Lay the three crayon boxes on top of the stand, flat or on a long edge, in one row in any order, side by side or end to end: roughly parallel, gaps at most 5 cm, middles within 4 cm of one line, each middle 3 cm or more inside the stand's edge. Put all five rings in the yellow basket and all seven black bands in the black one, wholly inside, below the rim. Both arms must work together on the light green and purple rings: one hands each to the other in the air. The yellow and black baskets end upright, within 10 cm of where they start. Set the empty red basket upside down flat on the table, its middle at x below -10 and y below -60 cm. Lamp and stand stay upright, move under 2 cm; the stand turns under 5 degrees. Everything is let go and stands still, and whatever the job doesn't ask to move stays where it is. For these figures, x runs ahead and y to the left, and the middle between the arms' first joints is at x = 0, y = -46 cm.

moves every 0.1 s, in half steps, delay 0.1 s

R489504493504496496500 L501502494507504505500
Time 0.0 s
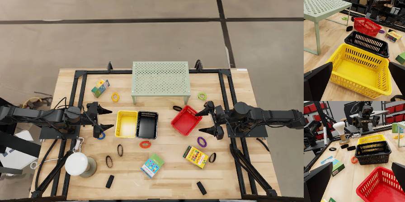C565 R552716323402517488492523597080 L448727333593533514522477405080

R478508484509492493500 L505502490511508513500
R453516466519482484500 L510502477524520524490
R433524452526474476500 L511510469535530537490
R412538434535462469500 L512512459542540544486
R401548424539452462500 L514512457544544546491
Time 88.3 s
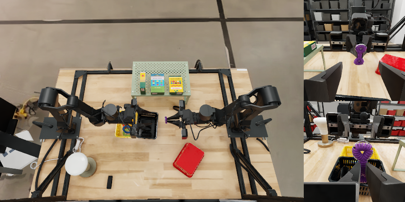C565 R514721328401513499499496600006 L498715328600505500500499400052

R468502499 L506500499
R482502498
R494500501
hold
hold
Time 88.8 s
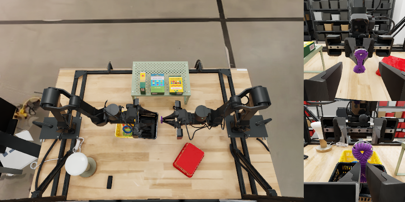C565 R509721328401511500500498600006 L500715328600506500500499400052

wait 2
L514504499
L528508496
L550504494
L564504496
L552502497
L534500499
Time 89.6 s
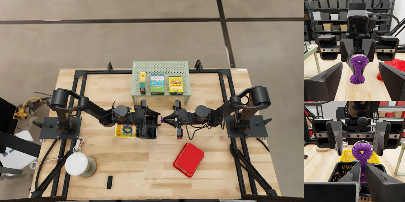C565 R509721328401511500500498600006 L509717327600506499499499400052

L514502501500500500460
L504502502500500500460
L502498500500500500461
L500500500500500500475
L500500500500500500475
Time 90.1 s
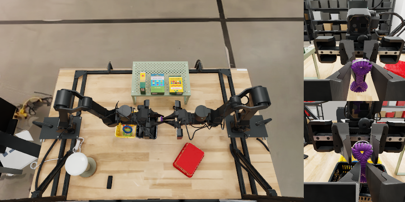C565 R509721328401511500500498600006 L513717328600506500500499400026

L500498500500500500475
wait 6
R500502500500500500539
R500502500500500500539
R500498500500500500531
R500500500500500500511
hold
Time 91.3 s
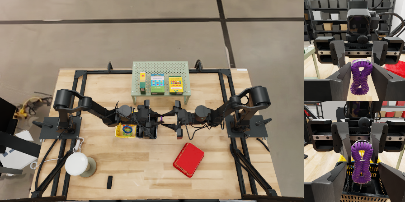C565 R509721328401511500500498600043 L513717328600506500500499400026

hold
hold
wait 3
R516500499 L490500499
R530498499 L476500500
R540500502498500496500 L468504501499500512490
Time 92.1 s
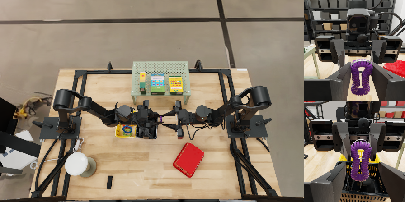C565 R510721329401511500500498600043 L512717327600506500500499400026

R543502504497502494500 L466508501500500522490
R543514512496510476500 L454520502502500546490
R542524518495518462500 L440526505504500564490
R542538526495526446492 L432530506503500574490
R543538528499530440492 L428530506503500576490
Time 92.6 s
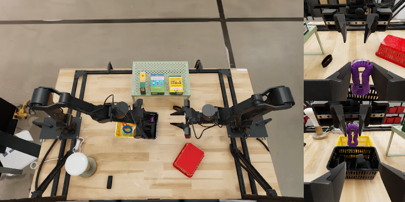C565 R522724331405530508508500600042 L500721328591540500500501400026

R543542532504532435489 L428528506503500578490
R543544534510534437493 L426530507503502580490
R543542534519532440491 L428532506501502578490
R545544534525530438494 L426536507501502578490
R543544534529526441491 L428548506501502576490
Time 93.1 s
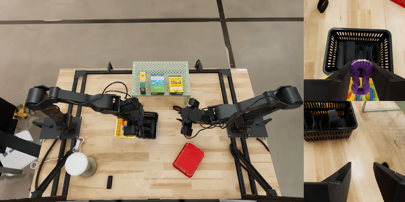C565 R533733338434568532529484594029 L483727329552586500498502400026

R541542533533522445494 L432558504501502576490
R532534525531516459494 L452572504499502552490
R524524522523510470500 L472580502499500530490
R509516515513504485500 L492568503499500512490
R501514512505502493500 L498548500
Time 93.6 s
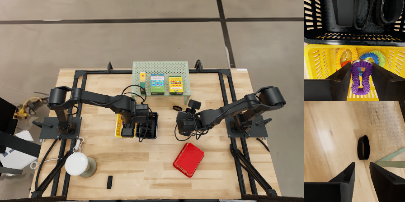C565 R542742345473576559529448580019 L469743330501600500496500400026

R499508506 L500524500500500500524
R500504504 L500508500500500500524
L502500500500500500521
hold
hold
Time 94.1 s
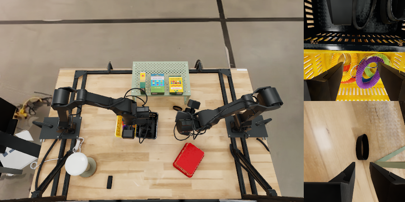C565 R542743346475576560529447579019 L469748330500600500495500400049

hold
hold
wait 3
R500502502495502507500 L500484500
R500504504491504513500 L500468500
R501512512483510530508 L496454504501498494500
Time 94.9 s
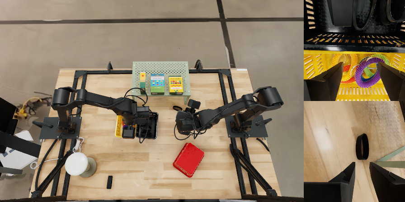C565 R542743347474576559531449580019 L469746330501600500495500400049

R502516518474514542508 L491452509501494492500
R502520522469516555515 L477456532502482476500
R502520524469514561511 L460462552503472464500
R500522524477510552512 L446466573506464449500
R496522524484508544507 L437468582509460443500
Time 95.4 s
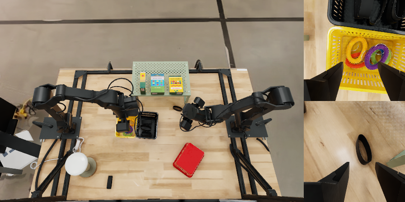C565 R543749351449572547554485583036 L463735337520598503509501400049

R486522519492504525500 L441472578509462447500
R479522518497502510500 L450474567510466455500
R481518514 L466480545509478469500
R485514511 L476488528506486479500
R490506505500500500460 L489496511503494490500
